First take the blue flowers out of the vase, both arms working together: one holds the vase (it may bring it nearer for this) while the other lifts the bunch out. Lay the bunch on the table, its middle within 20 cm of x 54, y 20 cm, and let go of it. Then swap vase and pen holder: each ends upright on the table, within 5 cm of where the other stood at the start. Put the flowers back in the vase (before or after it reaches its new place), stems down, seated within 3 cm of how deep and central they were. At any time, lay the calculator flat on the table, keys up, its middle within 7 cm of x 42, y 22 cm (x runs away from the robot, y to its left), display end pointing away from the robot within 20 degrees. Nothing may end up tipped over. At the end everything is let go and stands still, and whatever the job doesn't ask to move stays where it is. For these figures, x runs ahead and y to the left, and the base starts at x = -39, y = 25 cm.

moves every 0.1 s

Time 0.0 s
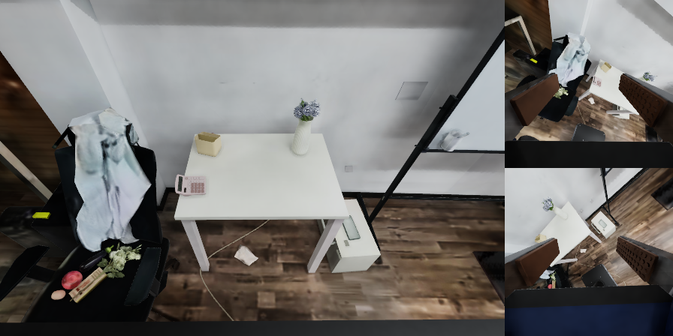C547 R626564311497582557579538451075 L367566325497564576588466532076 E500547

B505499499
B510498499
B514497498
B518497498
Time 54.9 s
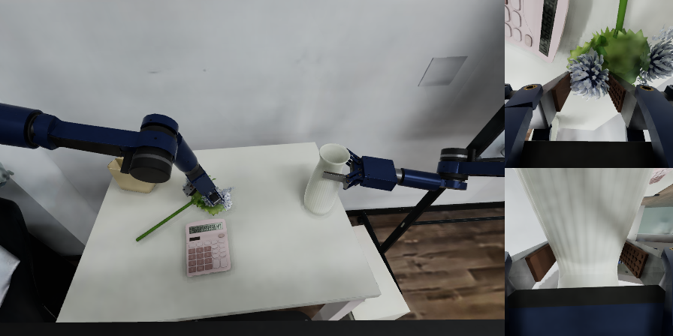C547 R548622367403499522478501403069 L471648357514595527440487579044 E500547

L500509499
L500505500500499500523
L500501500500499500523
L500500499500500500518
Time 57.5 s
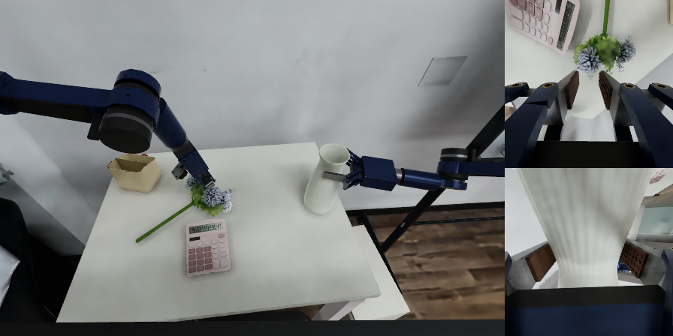C547 R548622367403499522478501403069 L469626354515595527440487579028 E500547

L500495500
hold
hold
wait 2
L499500502500498500500
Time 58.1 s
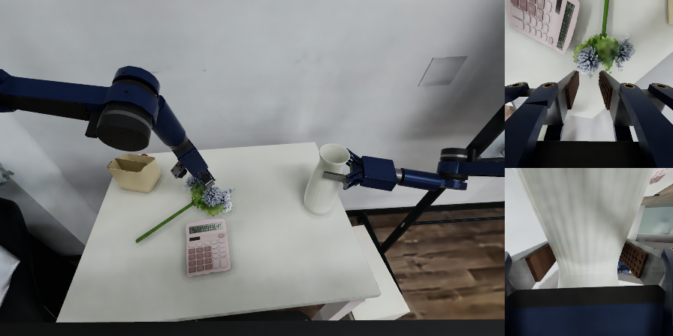C547 R548622367403499522478501403069 L469625354515595527440487579028 E500547

L497501507500495500500
L494503513500491501500
L490504519500486501500
L487505523500482501500
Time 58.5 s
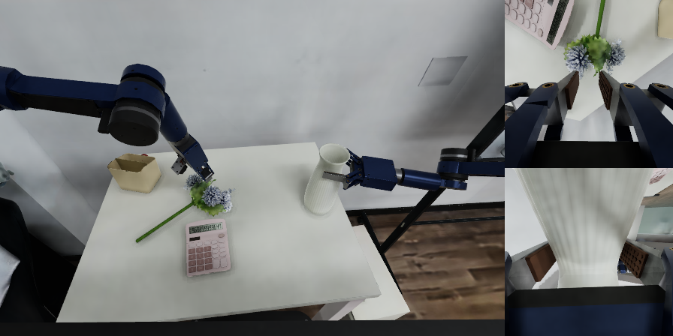C547 R548622367403499522478501403069 L466627360509595529427486567028 E500547

L484506527501478502500
L481508530501475502500
L478508531502472502500
L475509531503469502500
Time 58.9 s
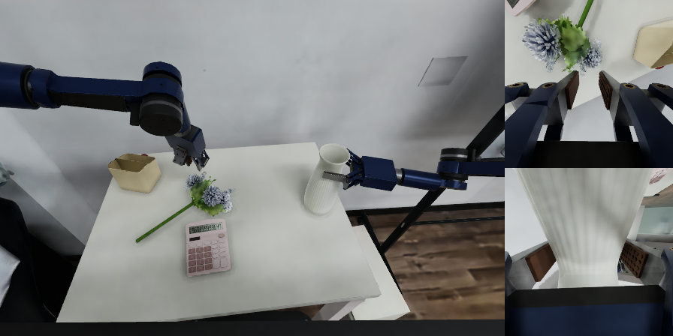C547 R548622367403499522478501403069 L457629372495595532409483537028 E500547

L473509529504469502500
L469509528506467503500
L468508526507466503500
L466507522508466503500
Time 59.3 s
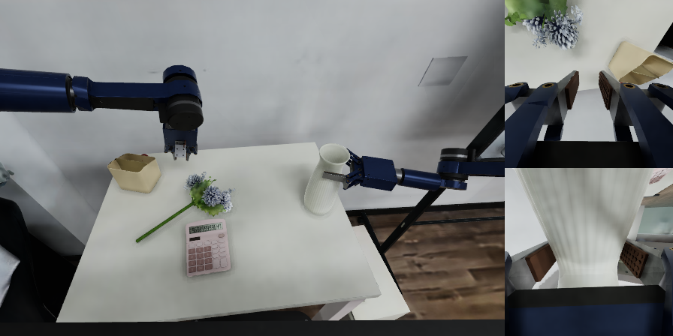C547 R548622367403499522478501403069 L442633385472591532405478479028 E500547

L465506518509466503500
L465506514510466504500
L466505510511467505500
L469503505512470504500
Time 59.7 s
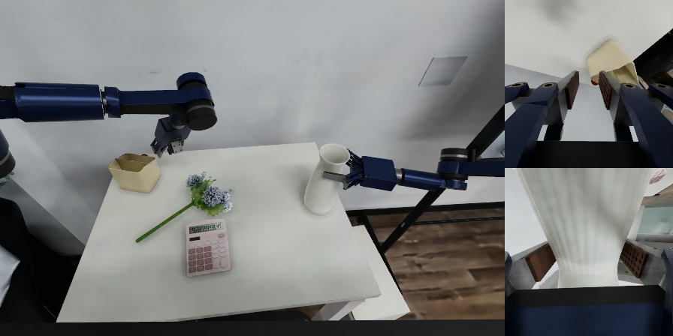C547 R548622367403499522478501403069 L427635391451583527430481431028 E500547

L469502502512472505500
L471501499511474505500
L475500497511476505500
L479499496510479505500
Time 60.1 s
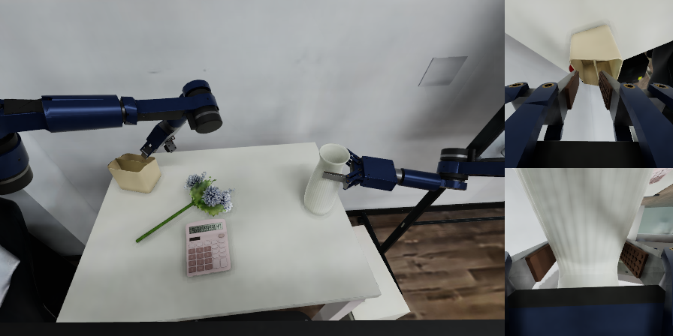C547 R548622367403499522478501403069 L415635391438576520460490409028 E500547

L482499495509483504500
L486499495507487504500
L489498496505491503500
L495499497503495502500
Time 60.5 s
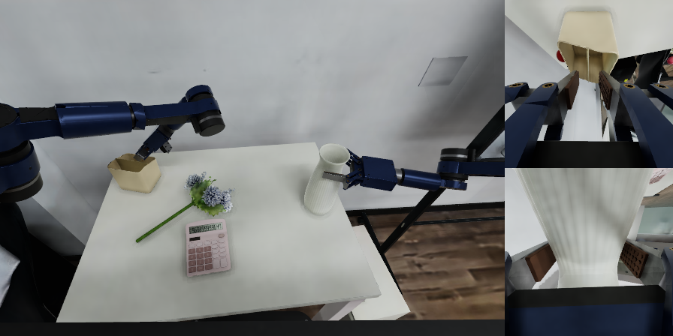C547 R548622367403499522478501403069 L409634389430570514480500402028 E500547

hold
hold
hold
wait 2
L499506501
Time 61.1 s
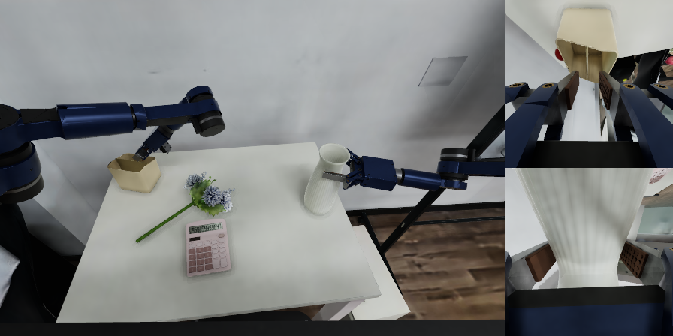C547 R548622367403499522478501403069 L409635388429569513481500402028 E500547

L497511503
L496513502
L496512502500501500500
L495512502
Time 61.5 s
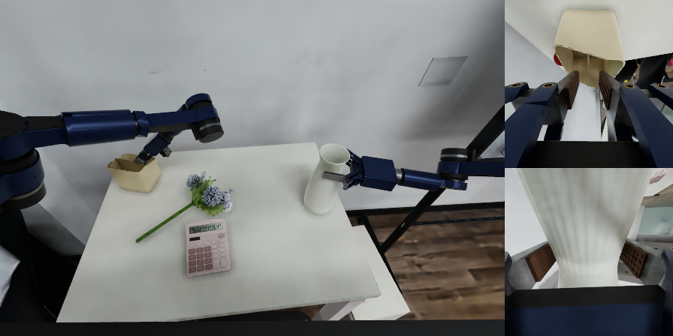C547 R548622367403499522478501403069 L407640389429569514481500402028 E500547

L493512502
L492512502
L492511502
L491510501
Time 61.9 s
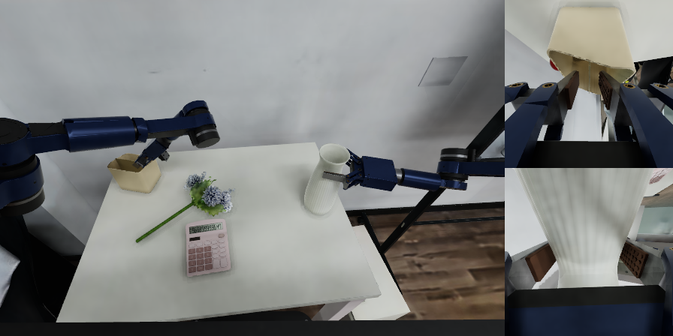C547 R548622367403499522478501403069 L404645390429569514481500402028 E500547

L491509501
L490509502
L490509502
L494505501500500500492
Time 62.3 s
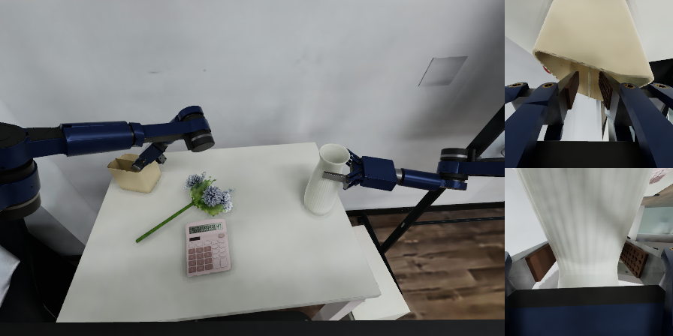C547 R548622367403499522478501403069 L400649391429569514480500402027 E500547

L498501500500500500492
L500500500500500500484
L500500500500500500487
L500499500500500500489
